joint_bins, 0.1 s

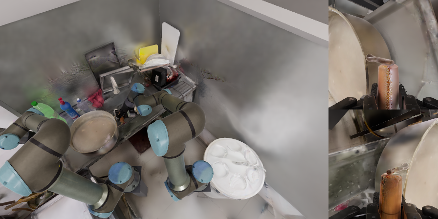R joints 117 -71 107 -129 -56 7, 374 291 134, -22 53 -82, -31 76 57, 26. L joints 152 -68 94 -92 -116 47, 220 673 140, 21 -53 -82, -31 76 -57, 30. Camera -173 -19 1099, 54 0 -84, -1 -100 -1

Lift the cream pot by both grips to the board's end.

128 127 128 129 128 128 0 128 127 128 129 128 128 1
